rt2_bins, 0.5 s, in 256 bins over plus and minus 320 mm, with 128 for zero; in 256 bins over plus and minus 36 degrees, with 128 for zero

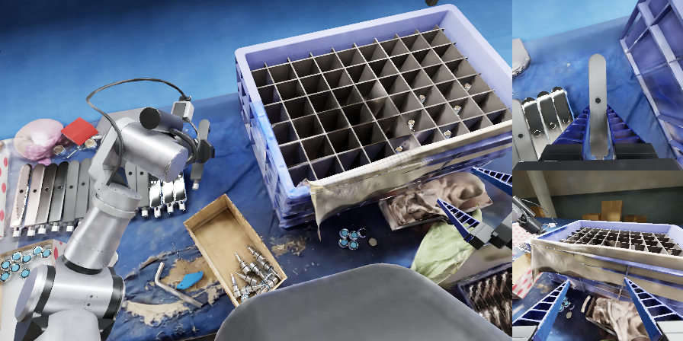R 250 -410 233, 89 38 -24, 39 -92 1, 103. L 539 63 75, 45 -27 -85, -34 -93 11, 29. Camera 143 15 744, 42 -11 -90, -25 -97 0

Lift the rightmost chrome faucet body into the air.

0 128 128 128 128 128 128 0 128 125 149 59 138 144 255
